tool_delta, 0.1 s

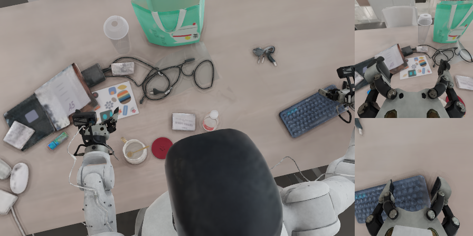R 622 1311 437, -26 76 60, 96 16 23, 101. L -270 1116 297, -9 27 96, 99 -1 10, 120. Camera 1332, 0 97 23, 100 0 0

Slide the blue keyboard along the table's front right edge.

R495494502500500501499
